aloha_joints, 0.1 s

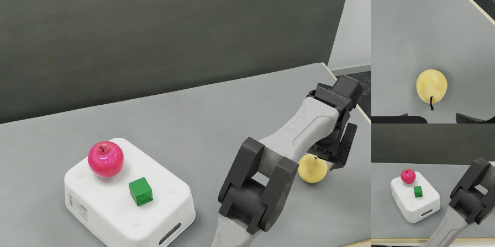R joints -75 124 114 -54 -7 -13, 138 -468 104, 23 -39 -89, -87 -49 0, 74. Camera -241 175 961, 56 -40 -73, -59 -81 0
[-1.305, 2.166, 1.998, -0.951, -0.117, -0.224, 1.00]

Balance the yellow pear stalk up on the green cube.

[-1.300, 2.157, 1.998, -0.939, -0.114, -0.224, 1.00]
